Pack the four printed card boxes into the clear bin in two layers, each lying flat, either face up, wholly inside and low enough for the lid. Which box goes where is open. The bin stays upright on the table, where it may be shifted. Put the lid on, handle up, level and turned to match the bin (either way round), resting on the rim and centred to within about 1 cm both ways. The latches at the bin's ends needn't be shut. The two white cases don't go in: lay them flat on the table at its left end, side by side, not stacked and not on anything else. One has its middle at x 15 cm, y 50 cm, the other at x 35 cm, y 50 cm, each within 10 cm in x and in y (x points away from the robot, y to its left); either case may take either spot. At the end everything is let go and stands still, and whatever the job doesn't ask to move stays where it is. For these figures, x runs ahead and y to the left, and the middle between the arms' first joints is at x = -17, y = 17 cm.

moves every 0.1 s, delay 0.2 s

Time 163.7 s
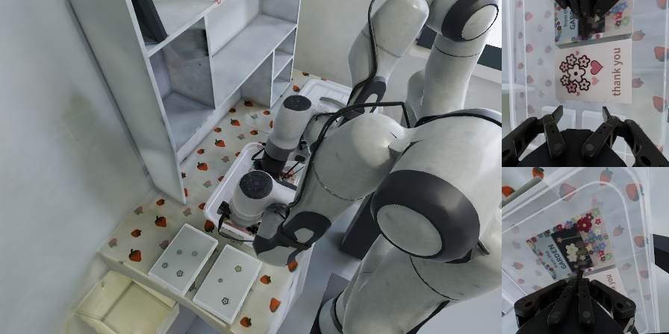C553 R515724393479597490565506424000e612583422 L495727360487597520586521454085e563578302

R499486501 L502488501499500499500
R499471502 L503475501498500497500
R500450504501499500500 L504455501497500495500
R499434505 L502438501496499494500
R505434515502487500514 L497430495498498493500
R511442524503477501500 L493430488499498493500
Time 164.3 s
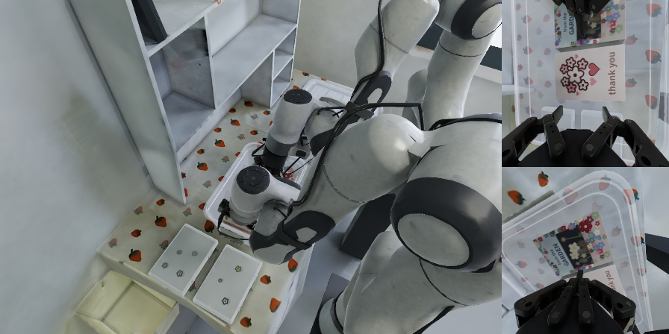C553 R516717394480597490565505424000e618582422 L496722360491598518587517453085e569578298

R517462533505467500507 L485443473502499491493
R520481539506463500495 L478456462504500490493
R522494540506461500500 L471468454506501488489
R522500539506460500505 L468474451507501487495
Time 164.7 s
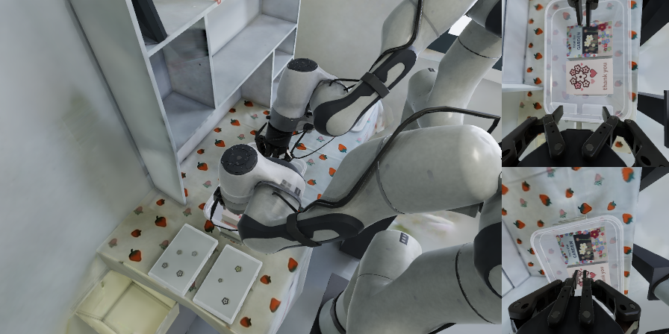C553 R519700400483598488582507443012e634578421 L496703357499598520588510454081e585579288

R522500538506460499509 L469479456506501488492
R523497537506459499509 L470481461505501489500
R523495537506459500509 L476489475502501492500
R522494538507459500505 L482497486499501494500
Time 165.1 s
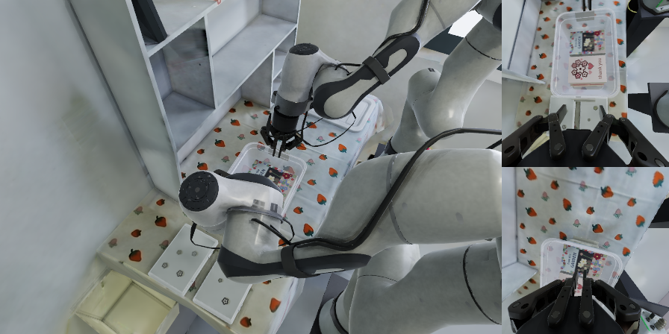C553 R527700412489599488598509482016e640578423 L490693343510595530588505454071e586580284

R523494540508458501509 L486504494497501496500
R523495542509458501500 L489507497496501497500
R524495543509458501509 L489507497496501497500
R524496544510458500505 L489506497496501498500
